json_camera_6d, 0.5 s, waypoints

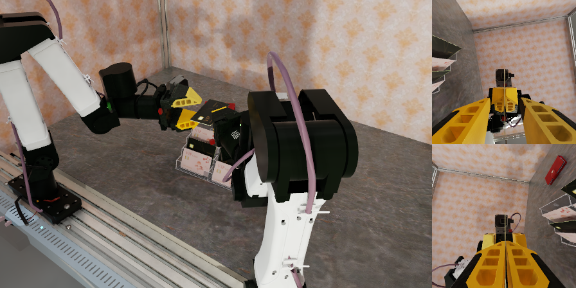R 4 -61 812, -39 -57 72, 11 75 65, 0. L -41 -79 839, 98 5 -20, -10 -75 -66, 39. Camera 617, 0 -82 -57
{"right": {"position": [0.004, -0.061, 0.812], "rotation": [0.914, -0.335, 0.229, 0.112, 0.751, 0.651], "gripper": 0.000}, "left": {"position": [-0.041, -0.079, 0.839], "rotation": [0.184, -0.661, 0.728, -0.097, -0.749, -0.656], "gripper": 0.039}}

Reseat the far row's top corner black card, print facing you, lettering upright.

{"right": {"position": [0.004, -0.061, 0.812], "rotation": [0.913, -0.336, 0.233, 0.110, 0.751, 0.651], "gripper": 0.000}, "left": {"position": [-0.041, -0.079, 0.838], "rotation": [0.176, -0.667, 0.724, -0.093, -0.744, -0.662], "gripper": 0.040}}
